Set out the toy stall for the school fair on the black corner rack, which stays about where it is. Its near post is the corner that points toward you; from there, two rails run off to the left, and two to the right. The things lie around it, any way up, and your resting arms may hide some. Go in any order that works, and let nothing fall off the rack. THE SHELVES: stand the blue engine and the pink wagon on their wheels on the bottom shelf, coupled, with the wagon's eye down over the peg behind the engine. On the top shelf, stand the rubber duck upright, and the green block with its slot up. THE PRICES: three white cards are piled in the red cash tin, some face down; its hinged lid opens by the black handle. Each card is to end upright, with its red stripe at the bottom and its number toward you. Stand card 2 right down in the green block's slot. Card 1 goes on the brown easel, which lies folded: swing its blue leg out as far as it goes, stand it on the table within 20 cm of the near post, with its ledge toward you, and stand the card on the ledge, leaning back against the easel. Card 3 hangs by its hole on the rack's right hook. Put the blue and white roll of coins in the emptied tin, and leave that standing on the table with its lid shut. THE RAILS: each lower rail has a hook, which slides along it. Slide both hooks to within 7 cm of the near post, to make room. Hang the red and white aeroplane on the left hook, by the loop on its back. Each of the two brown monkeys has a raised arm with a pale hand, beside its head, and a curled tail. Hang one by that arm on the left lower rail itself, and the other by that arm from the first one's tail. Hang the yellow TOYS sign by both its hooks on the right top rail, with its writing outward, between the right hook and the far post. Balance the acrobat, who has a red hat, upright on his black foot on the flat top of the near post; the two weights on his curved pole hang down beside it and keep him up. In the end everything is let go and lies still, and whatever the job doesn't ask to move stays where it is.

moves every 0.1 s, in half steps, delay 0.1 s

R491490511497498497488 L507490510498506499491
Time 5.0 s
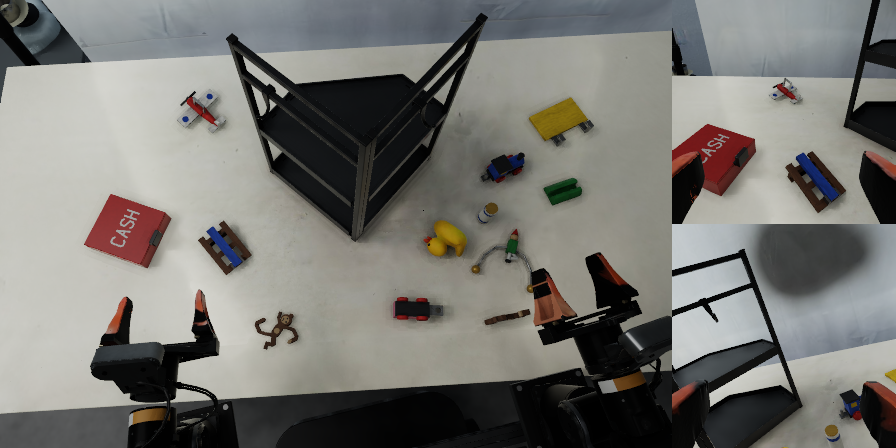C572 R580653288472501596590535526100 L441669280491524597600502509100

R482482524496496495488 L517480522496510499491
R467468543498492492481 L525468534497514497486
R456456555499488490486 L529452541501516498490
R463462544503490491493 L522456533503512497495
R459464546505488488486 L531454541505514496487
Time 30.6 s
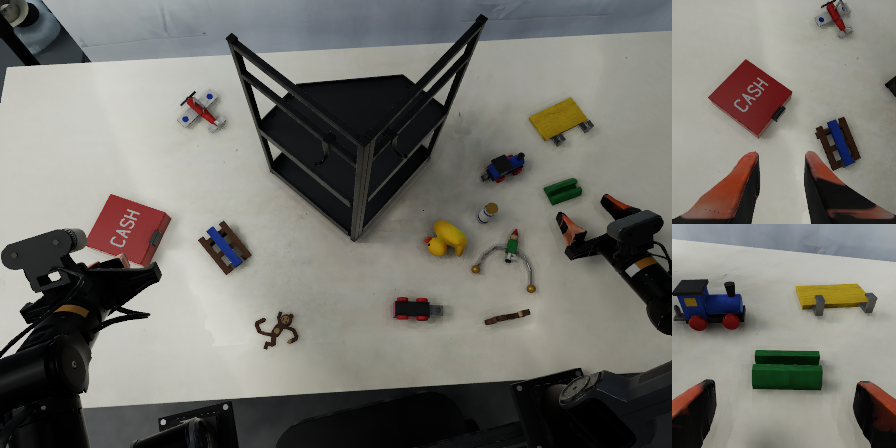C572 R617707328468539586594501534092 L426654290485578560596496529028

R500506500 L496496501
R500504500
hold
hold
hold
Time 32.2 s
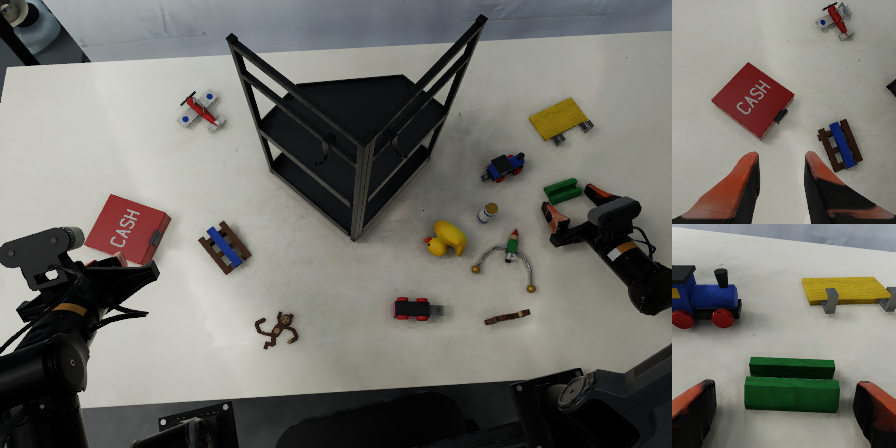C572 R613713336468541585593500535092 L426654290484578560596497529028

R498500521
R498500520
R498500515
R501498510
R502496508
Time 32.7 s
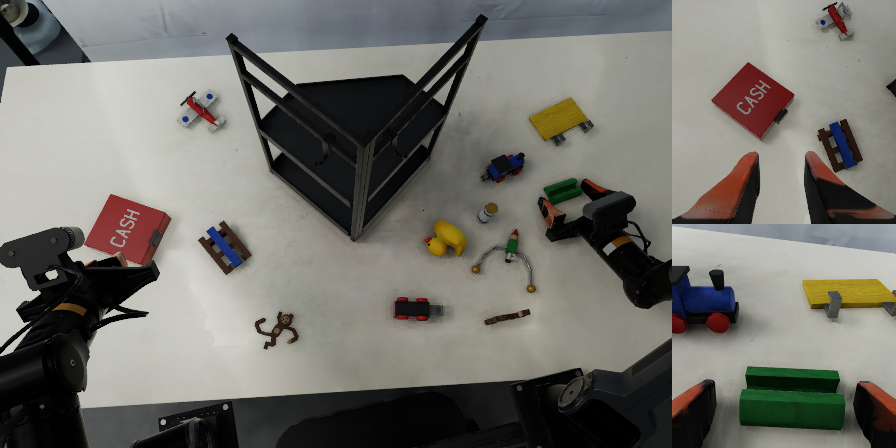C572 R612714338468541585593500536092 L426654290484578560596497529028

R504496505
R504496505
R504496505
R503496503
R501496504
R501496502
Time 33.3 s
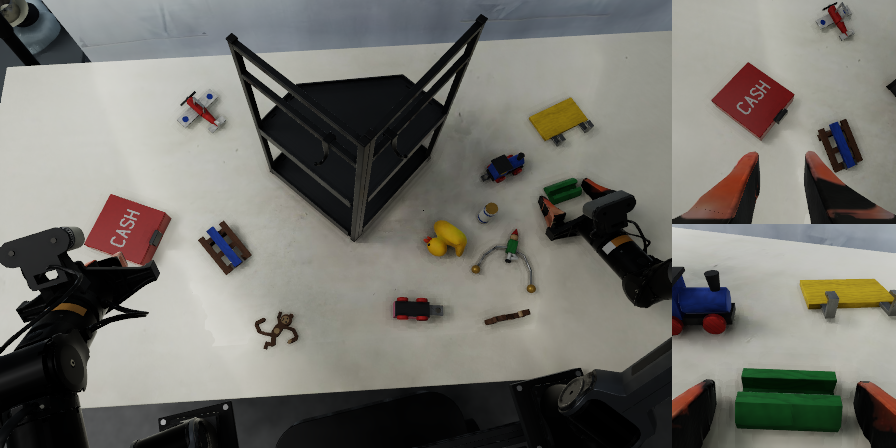C572 R613714339469541586594500534092 L426654290484578560596497529028

hold
hold
hold
hold
hold
R500500500500500500461
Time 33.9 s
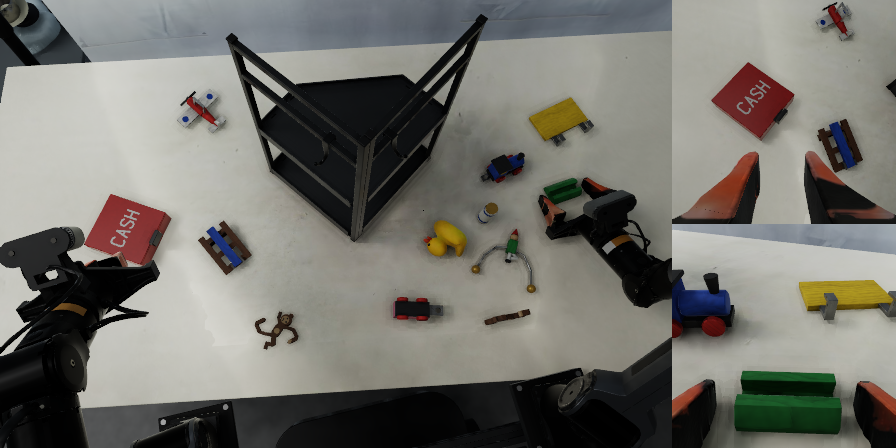C572 R613713339469540586594500534092 L426654290484578560596497529028

R500500500500500500461
R500500500500500500476
R500500500500500500494
R500500500500500500494
R500500500500500500494
R500500500500500500504
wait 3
R500484500
R500470500
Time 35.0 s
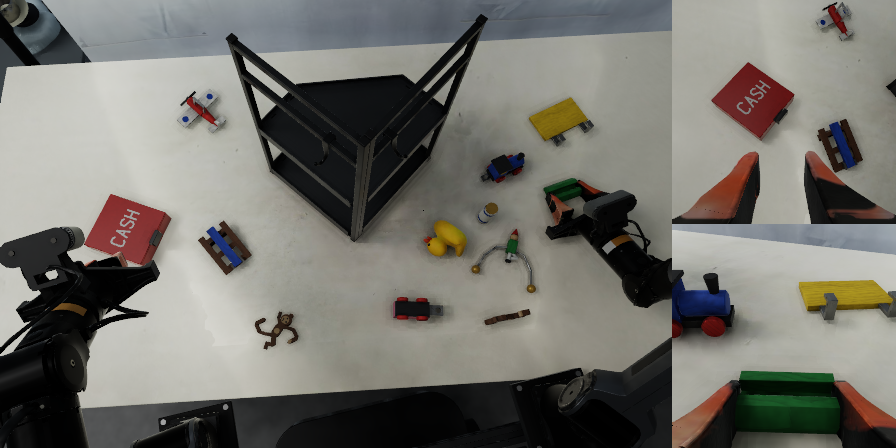C572 R613713339469540586594500534060 L426654290484578560596497529028

R499446498
R497430497
R460426497498492499500
R425428500496486499500
R391432499494480500500
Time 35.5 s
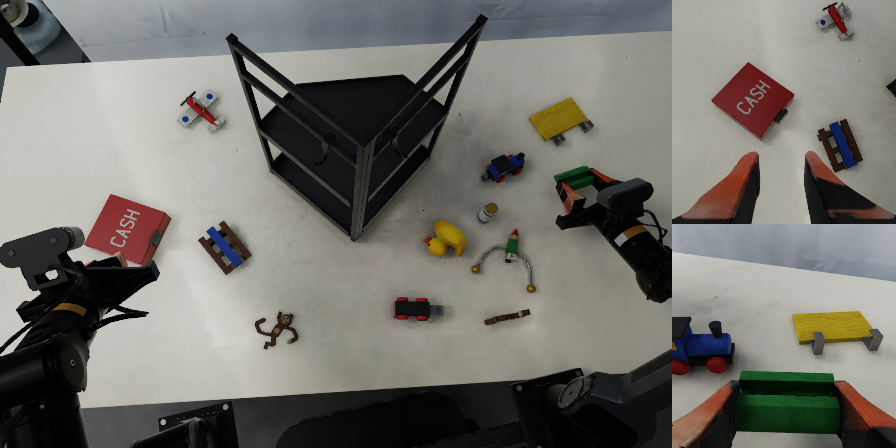C572 R610699341468539586594500535060 L426654290484578560596497529028

R380434498494480502500
R378434497496480501500
R380434496496482501500
R384432497498484501500
R388430496498486501500
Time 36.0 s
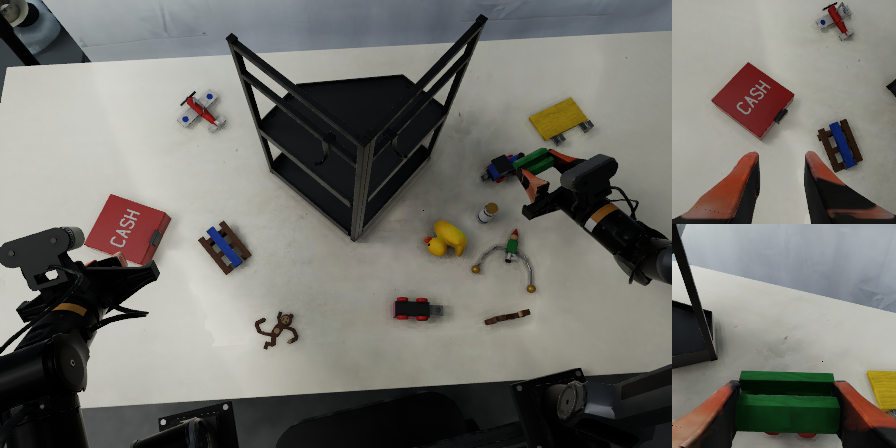C572 R584684341454539579587501550060 L426654290484578560596497529028

R388430496498486501500
R389430498498488501500
R389428500500488500500
R389426500502488499500
R404438506502492499500
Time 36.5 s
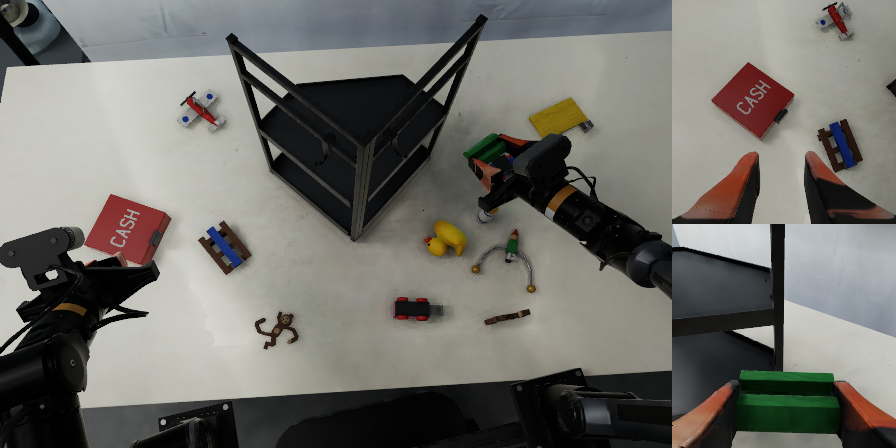C572 R558670340444540573580501561060 L426654290484578560596497529028

R416448511500494500500
R429460513499496498500
R437470521499498498500
R447480524499498498500
R459490523499498496500
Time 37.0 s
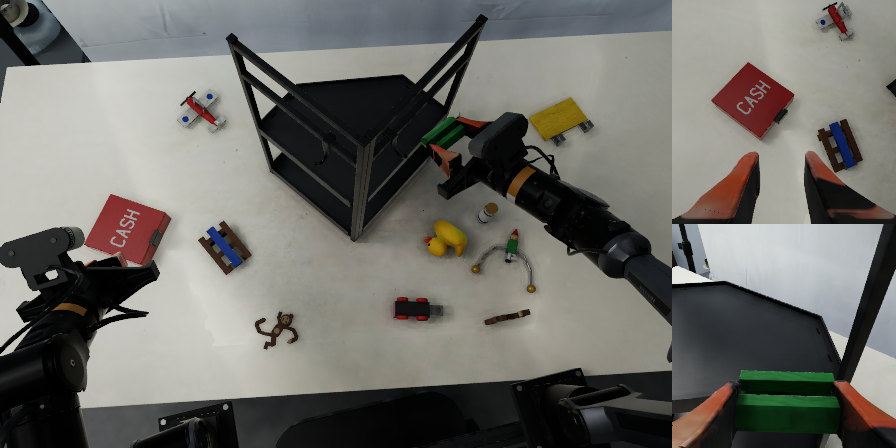C572 R542662343440539570576501565060 L426654290484578560596497529028

R470500526
R479504527
R483506526
R489504518501500496500
R493504517
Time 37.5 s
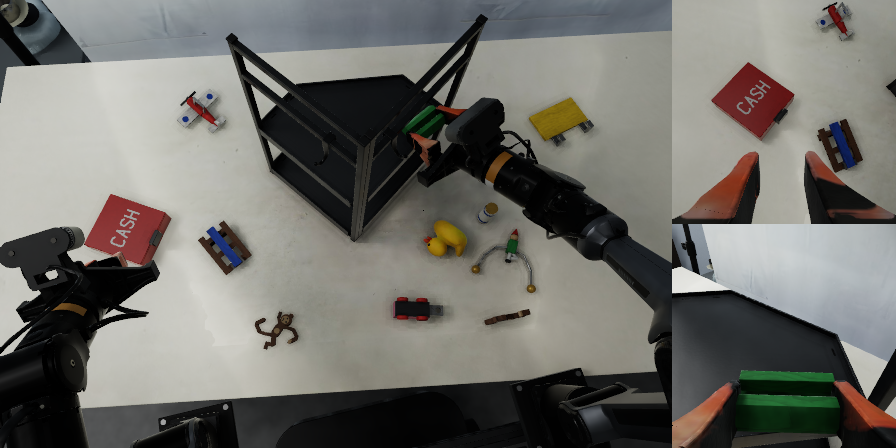C572 R536663347439540568575501566060 L426654290484578560596497529028

R493502517
R491502519
R491502519
R493500519
R494500516
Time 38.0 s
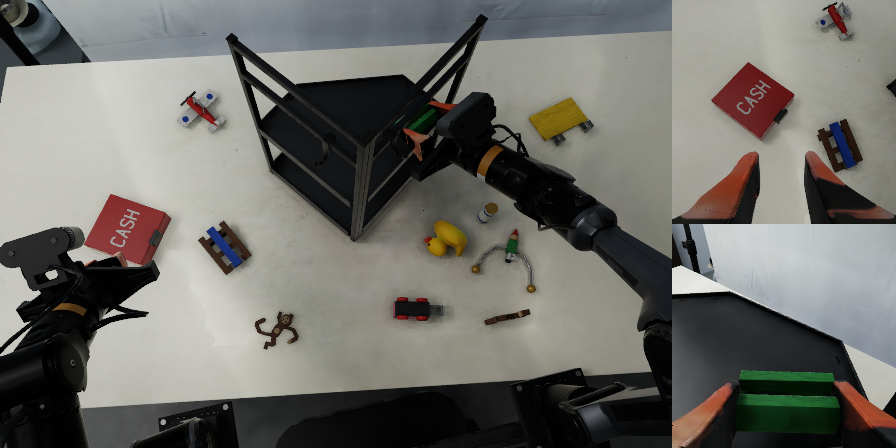C572 R534663349439541568575501567060 L426654290484578560596497529028

R498500513
R500500508
R504500507
R504498505
R504498505
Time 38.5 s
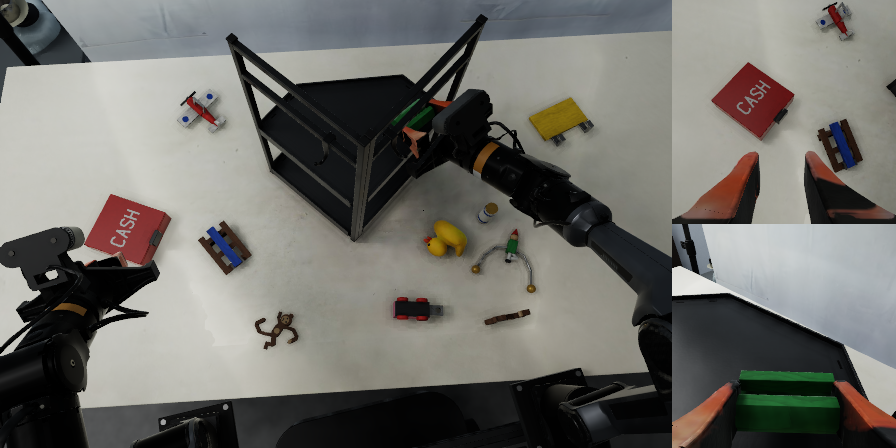C572 R533663350439541568575501566060 L426654290484578560596497529028

R504498507
R504498505
hold
hold
hold
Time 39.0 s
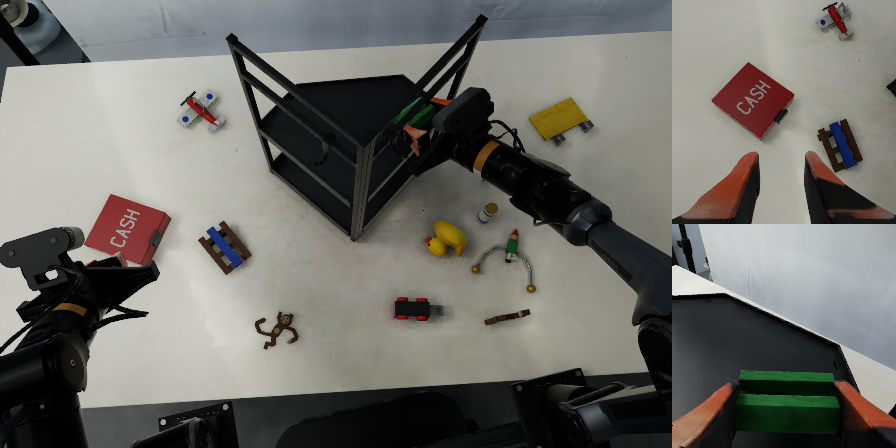C572 R534663351440541569575500566060 L426654290484578560596497529028

hold
R498508501
R498518501
R498516501
R497518497
R496518495
